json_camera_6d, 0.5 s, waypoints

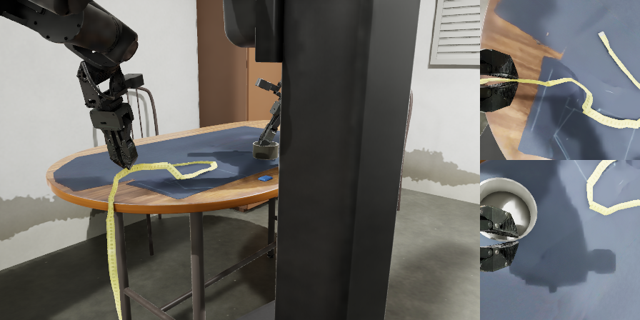R 75 -48 1337, -48 86 15, -14 -24 96, 7. L -285 17 960, 10 86 51, 93 9 -35, 3. Camera 329, 0 -97 -25
{"right": {"position": [0.075, -0.048, 1.337], "rotation": [-0.864, -0.445, -0.236, -0.137, -0.243, 0.960], "gripper": 0.007}, "left": {"position": [-0.285, 0.017, 0.960], "rotation": [0.344, -0.507, 0.790, 0.934, 0.095, -0.346], "gripper": 0.003}}

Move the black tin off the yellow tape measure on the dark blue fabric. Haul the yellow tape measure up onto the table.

{"right": {"position": [0.071, -0.048, 1.339], "rotation": [-0.860, -0.451, -0.240, -0.138, -0.249, 0.959], "gripper": 0.000}, "left": {"position": [-0.285, 0.017, 0.960], "rotation": [0.345, -0.507, 0.790, 0.933, 0.095, -0.346], "gripper": 0.000}}
